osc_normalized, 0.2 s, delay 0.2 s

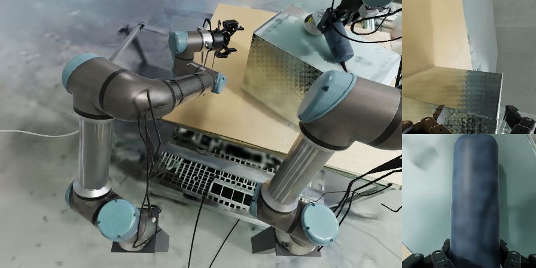R 667 -429 398, 24 5 -97, -20 98 0, 66. L 716 -95 315, 51 -80 -32, 25 -22 94, 88. Camera -119 48 933, 51 1 -86, 2 -100 0

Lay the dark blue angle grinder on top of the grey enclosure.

[0.002, 0.004, 0.004, 0.000, 0.000, 0.000, -1.00, 0.000, 0.000, 0.000, 0.000, 0.000, 0.000, -1.00]
